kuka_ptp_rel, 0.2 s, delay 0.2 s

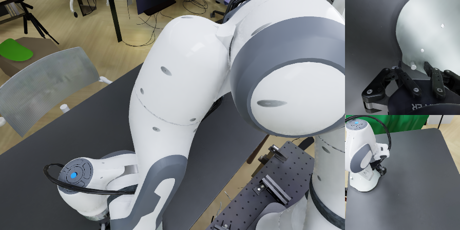R joints 6 28 31 -135 -35 157 14, 369 331 33, -1 1 -100, -78 63 1, 60. Camera 132 292 781, 45 -39 -81, -66 -76 0

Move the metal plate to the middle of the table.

PTP_REL {A1 0.09, A2 0.01, A3 -0.04, A4 0.05, A5 0.02, A6 -0.11, A7 0.02}
GRIP(56.1)
